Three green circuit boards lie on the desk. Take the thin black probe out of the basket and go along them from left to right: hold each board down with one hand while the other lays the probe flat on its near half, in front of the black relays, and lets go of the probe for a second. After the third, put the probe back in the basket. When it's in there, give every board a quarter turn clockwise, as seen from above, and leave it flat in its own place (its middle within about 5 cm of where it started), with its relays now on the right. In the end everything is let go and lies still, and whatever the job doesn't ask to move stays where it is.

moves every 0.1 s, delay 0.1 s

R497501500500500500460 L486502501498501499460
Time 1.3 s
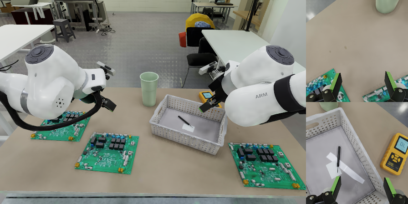C538 R559616389481585549579483559082e607506268 L453619389520586548587507450082e402508268

R495502501499500500460 L472503502497502498460
R489503502498500500460 L463503502495503498460
R486502504497500501460 L466502500495504497460
R484501503497501501465 L469502501495504497460
R484502503497501501474 L468502502496504497460
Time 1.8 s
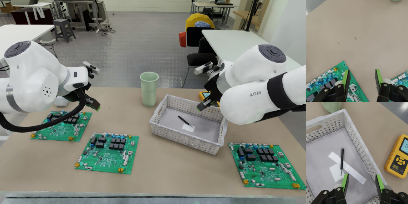C538 R553617390480587546579486560045e605506271 L436621391525588540584501446040e395508268

R482502503497500501483 L470502501495504497460
R480504504496500501492 L469502502495504496470
R479506504495501501500 L467502502495505496479
R480506504495501501500 L468502502495505497489
R483510504495500501500 L468503503494504497500
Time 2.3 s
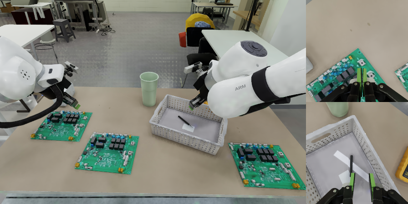C538 R544620391480589540580492560028e602507277 L418622391532590530580491441000e390509270

R484513503495500501500 L467504504494504497500
R485514502496500501500 L469504503495504497500
R490514502497501501500 L469504503496504496500
R494515501497501501500 L469506503496504496500
R495515501497500501500 L470507504496504497500
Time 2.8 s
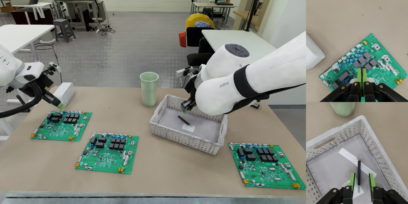C538 R538627392479592533580497559028e598509285 L401625392539590520576482437000e390509275

R495509502 L483503503497502498500
R497505501 L489505502498502498500
R499503500499501500500 L488508501
R499504500 L485509502498501499500
R499503501 L491505502498501499500
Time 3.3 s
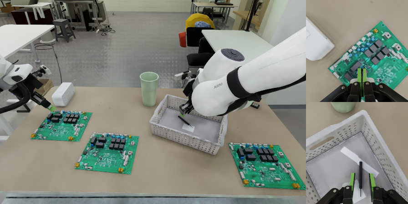C538 R537631392478593531581499559028e597509288 L392628393541590515573478436000e394510283

R499502500 L493504501498502498500
R500502500 L493504501
R499502500 L493504501
R499503501 L494503501
R499502501 L494503500499501499500
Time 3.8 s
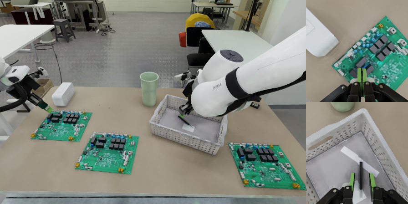C538 R537632392478593531581499559028e596510289 L389630393543590513572475435000e398511289

R499502501499500501500 L494503501
L497502502
hold
hold
hold
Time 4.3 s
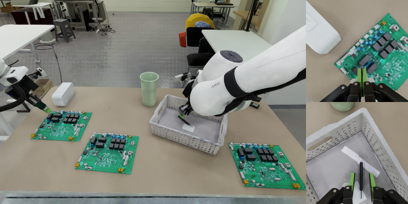C538 R537633392478593530581500559028e596510290 L387631394543589512571474435000e399511291

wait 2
R499507500
R498513500
R498515500
R499511500
R500506500
R500505500
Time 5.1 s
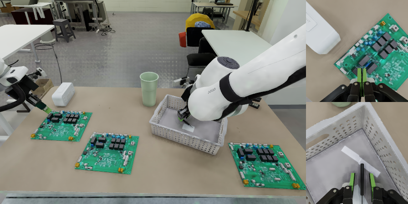C538 R536638392478593530581500559028e594511293 L387631394543589512571474435000e399511291

R500504500
R500502500
R500501500501500500472
R500501500501500500472
R500501499500500500474
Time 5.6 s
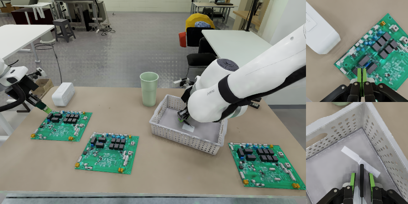C538 R537639393478593530581500559017e594512294 L387631394543589512571474435000e399511291

R500500499500500500483
R500500500500500500492
R500500500500500500493
R500494500500500500493
R500488500
R500475499
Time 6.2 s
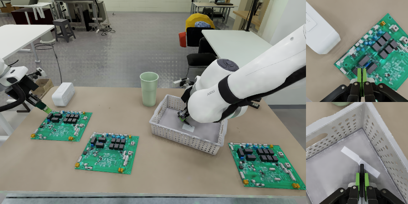C538 R536637393477593530581500559007e595511293 L387631394543589512571474435000e399511291

R501468499
R501479499
R502495499
R501505500
R500502501
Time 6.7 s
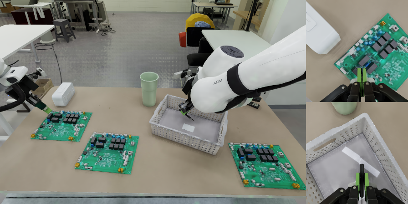C538 R536630392478593530581500559007e597509287 L387631394543589512571474435000e399511291

hold
hold
hold
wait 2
R496480499500498499493
R491460498499495499493
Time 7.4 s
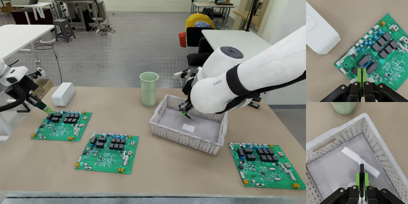C538 R536628393478593530580499560007e597509286 L387631394543589512571474435000e399511291

R477451495499494500493
R466460493499493500493
R460480493499494500493
R464489495499495499493
R468493497499496499493
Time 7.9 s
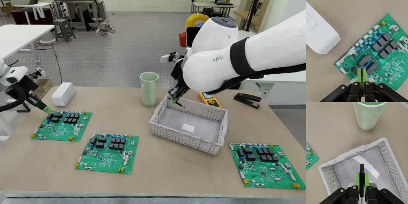C538 R520609389475593527573500569007e598508282 L387631394543589512571474435000e399511291

R466496496499496500493
R465498496500495500493
R466500496500495500493
R464502495500495500493
R464502495499495500493
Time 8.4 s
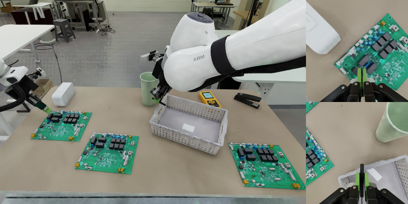C538 R503608386473593524566500575007e593510287 L387631394543589512571474435000e399511291

R465503495499495500493
R465504496500495500493
R465505496500495500493
R465506495499495500493
R465507496499495500493
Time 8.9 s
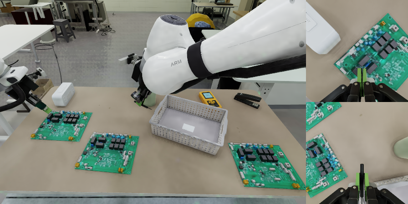C538 R485610383471594521559500581007e586514294 L387631394543589512571474435000e399511291

R465507496500495500493
R465508495500495500493
R466507496500495500493
R467507497499495500493
R465508495499495500493
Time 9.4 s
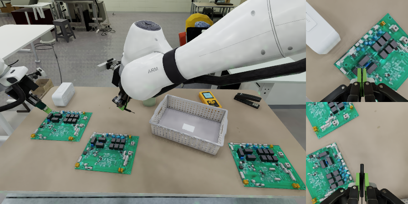C538 R468614380470594518551500586007e577520301 L387631394543589512571474435000e399511291

R465509495500494500493
R466509495500495500493
R466509495500495501493
R465509496500495501493
R465510496500495500493
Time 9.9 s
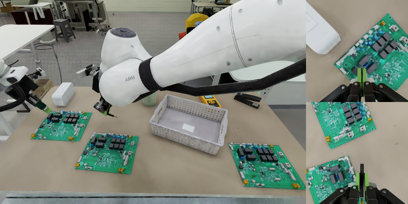C538 R450618377468593515542500591007e568528306 L387631394543589512571474435000e399511291

R465510496499495500493
R465509496499495501493
R466510496500495501493
R466511496500495500493
R465511495500495500493
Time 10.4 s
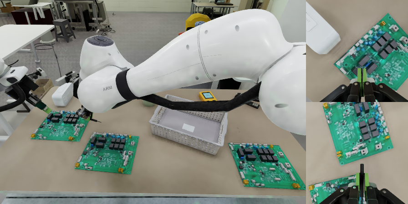C538 R433624374466593512534500594007e557540310 L387631394543589512571474435000e399511291

R466510497500496501493
R467510497500496501493
R470510497500496500493
R474508498499497500493
R479507499500498501493
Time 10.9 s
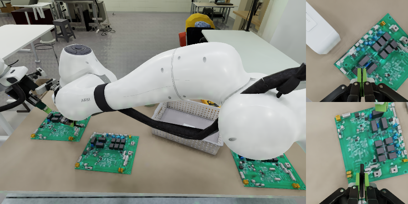C538 R417629371465593510527500596007e547555311 L387631394543589512571474435000e399511291

R488503501
R491504500500499500493
R492505500
R490507500499498500493
R491506501
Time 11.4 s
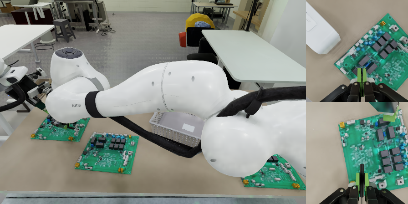C538 R411632371465593509525500597007e542566311 L387631394543589512571474435000e399511291

R493503501
R494503500e495516498
R494505499500499501493e495518498
R494505501
R496502501
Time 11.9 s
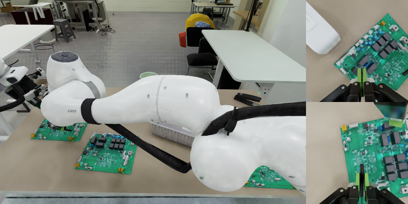C538 R408634370464593509523499597007e539575309 L387631394543589512571474435000e399511291

hold
hold
R501500502
R501501502
hold
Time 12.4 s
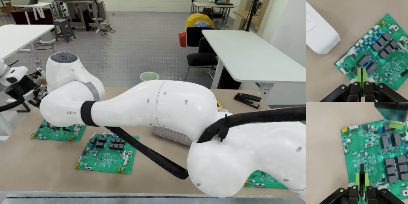C538 R408634371464593509524499597007e538578309 L387631394543589512571474435000e399511291

hold
hold
hold
hold
hold
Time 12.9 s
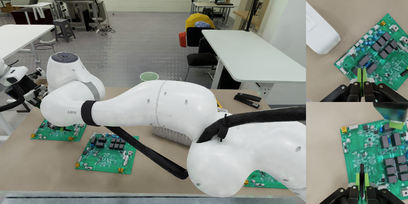C538 R408634371464593509523500597007e538579309 L387631394543589512571474435000e399511291

R500505498 L501503500
R499509497 L501506500
R499507498e500499501 L500506501
R500504500 L499505501
R500505501 L499503501
R500507500 L499503501
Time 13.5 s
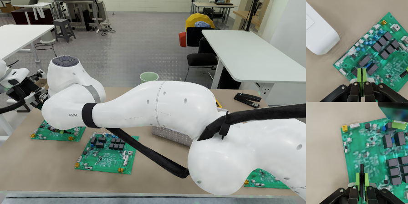C538 R408637370464593508523500597007e538578309 L387633394543589512571474435000e400512293

R499506500 L500505501
R500504500 L500505501
R500503501 L500506501
R500503501 L499505501
R500501501500499500515 L500503501
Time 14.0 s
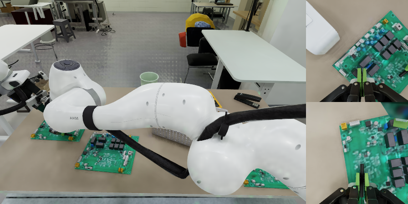C538 R408639370464593508523500597007e538579309 L387635394544589512571474435000e401512294

R500501500500499500515 L500503501
R500500500500500500515 L500503501
R500500500500500500507 L500503501
L500503501
L500503501
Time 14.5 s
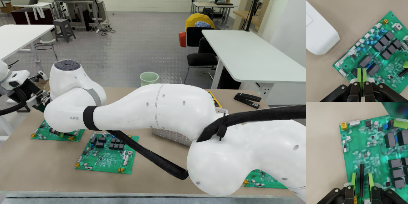C538 R408640370464593508522501597022e538579310 L387635394544589512571474435000e401512294

L500503501
L500503501
L500503501
L500503501
L500503501
L500503501
L500503501
L500503501
L500503501
L500503501
L500503501
R500500500501500500477 L500503501
R500499500501500500478 L500503501
R500499500500501500480 L500503501
R500500501500501500489 L500503501
R500501500500500500493 L500503501
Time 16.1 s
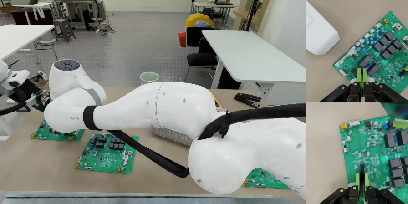C538 R408639370464593508523500597007e538578310 L387635394544589512571474435000e401512294

R499501499500500500493 L500503501
R500496499500500500493 L500496501
R500491500 L500490501
R500481500 L500480500
R501476500 L499474499
R505480496500502500493 L512483490498504498500
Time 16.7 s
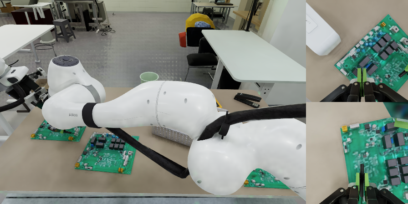C538 R407633370463593509523500597007e539574310 L387628394544589513571475434000e398511290

R510490495500503499493 L513495491498504498500
R520493492500505499493 L521503488498505498500
R523490490500506499493 L523501487499506498500
R528492485500507499493 L531499481499508496500
R532496483500508499493 L529498480499509496500
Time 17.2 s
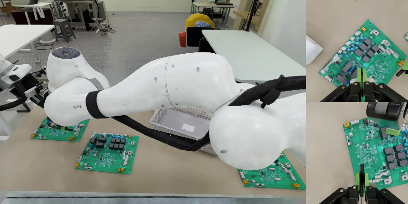C538 R416627365466593511531500595007e547554309 L399627387549587506562470428000e395510284

R533498484500509500493 L529498481499510496500
R533499485500509500493 L529498482498509496500
R532499484501509500493 L528499482498509495500
R532501484501509500493 L528499481499509494500
R532501484501510500493 L528498483500509494500
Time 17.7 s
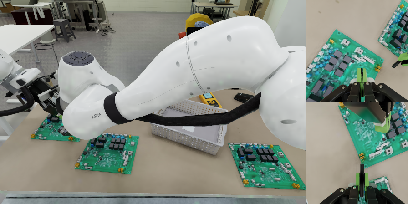C538 R431627357468593516546500589007e557535304 L414626377557582494546463419000e392509280

R533501484500510500493 L530499482500509494500
R533501483501510500493 L531500482499510493500
R531502484501509500493 L529500483499509493500
R531503484501509500493 L528501484500508494500
R531505485501509500493 L529502483500508494500
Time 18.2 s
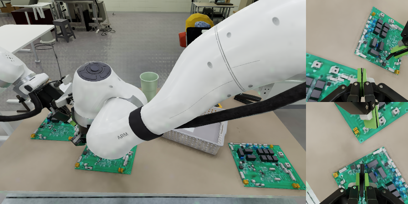C538 R447628348472593522561500579007e566523295 L429626368564575484527459413000e392509279

R530505486501508501493 L528501483500507494500
R518502491501504501493 L516501491500504496500
R512504496501503500493 L511503494500503497500
R509506497501503500493 L512506493500503497500
R510507494500503500493 L514508492500503497500
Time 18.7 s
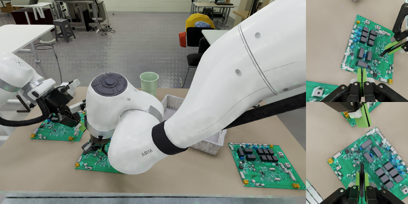C538 R456631344473593525568500573007e571519291 L439627362568570478516457411000e393509279

R509503496 L511506495500502498500
R508502499501502500493 L508504496500502498500
R506503498 L506504497
R505503497501502500493 L506504497500502498500
R505502498 L506503497
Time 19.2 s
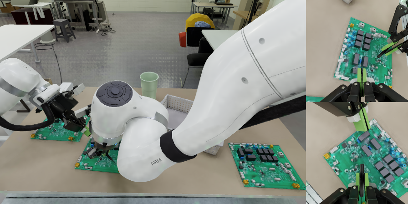C538 R459633342474593526570500571007e572518289 L443629360569568476511458410000e395509281

R506501498 L507503497500501498500
R506502498500501500493 L506503497
R504500500 L503503499
hold
hold
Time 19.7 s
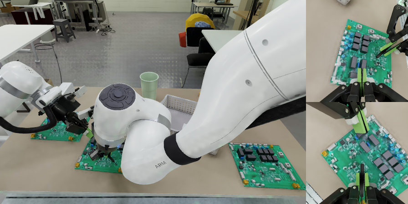C538 R461634341474593526571500570007e572517289 L445630358570567476510458410000e395509282

hold
hold
hold
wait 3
R499506499 L500503501
R498510498 L500506502
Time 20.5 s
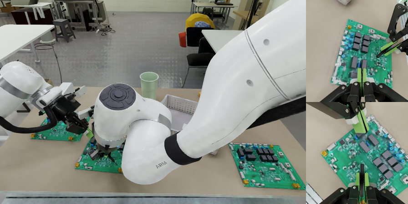C538 R461634341474593527571500570007e572518289 L445631359570567476510458410000e396509282

R498510498 L500506501
R498507500 L501504500
R499505501 L500502500
R499507500 L499503500
R499507500 L500504499
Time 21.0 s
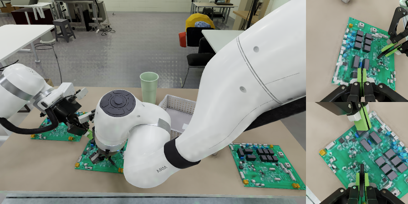C538 R461638340474593527571500570007e570519289 L445633359570567476510458410000e398510285

R499505501 L500504500
R499504501 L500505500
R499503500 L500505500
R499502500500500500515 L500503500
R499501500500500500515 L500503500
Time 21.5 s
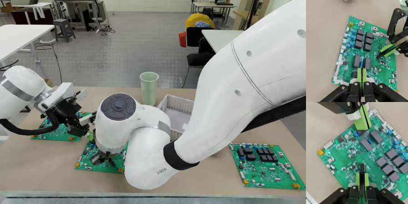C538 R461639340474593527571500570007e570519290 L445634359571567476509457410000e400510286

R499501501500500500515 L500503500
R499501501500500500507 L500503500
L500503500
L500503500
L500503500
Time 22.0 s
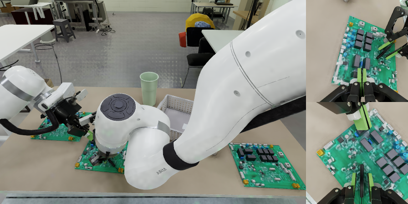C538 R461640341474593527571500570022e569519290 L445634359571567476509457410000e400510286

L500503500
L500503500
L500503500
L500503500
L500503500
L500503500
L500503500
L500503500
L500503500
L500503500
R500501500500500500478 L500503500
R500501500500500500478 L500503500
R500501500500500500480 L500503500
R500500500500500500489 L500503500
R500500500500500500492 L500503500
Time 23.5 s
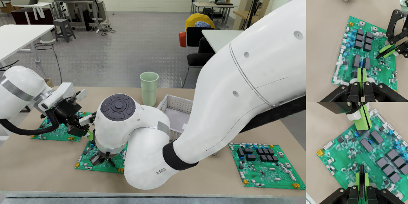C538 R461640341474593527571500570007e569519290 L445634359571567476509457410000e399510285

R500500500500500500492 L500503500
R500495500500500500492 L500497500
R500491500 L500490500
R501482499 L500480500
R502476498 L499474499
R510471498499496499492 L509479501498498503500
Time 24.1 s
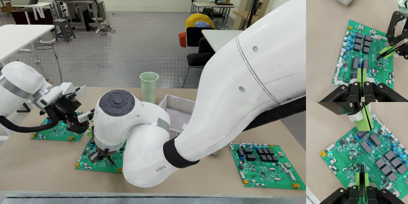C538 R460633341474593527571500570004e572517289 L445628359570567476510458410000e396509282

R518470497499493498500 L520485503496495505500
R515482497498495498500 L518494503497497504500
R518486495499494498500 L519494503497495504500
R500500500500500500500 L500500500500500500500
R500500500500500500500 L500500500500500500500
